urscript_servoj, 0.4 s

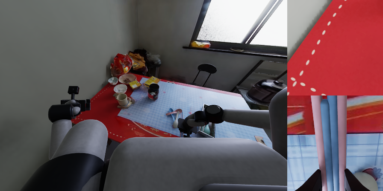R joints -38 78 -76 -128 -57 -15 -55, 295 -193 64, 1 1 -100, 33 94 1, 18. L joints 28 28 51 -147 21 74 -16, 410 468 200, 70 33 -63, 25 -94 -22, 89. Torso joints 650. Base. Camera 61 59 627, 71 1 -71, 1 -100 0
servoj([-0.6659, 1.3565, -1.3215, -2.2344, -1.0020, -0.2638, -0.9517]) # right
rq_move(205) # right
servoj([0.4957, 0.4914, 0.8822, -2.5584, 0.3645, 1.2840, -0.2753]) # left
rq_move(2) # left
set_torso([0.650])
set_base([0.000, 0.000, 0.0000])

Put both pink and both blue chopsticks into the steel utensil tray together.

servoj([-0.6853, 1.3736, -1.3230, -2.2507, -0.9765, -0.2759, -0.9726]) # right
rq_move(219) # right
set_base([0.000, 0.000, -0.0001])
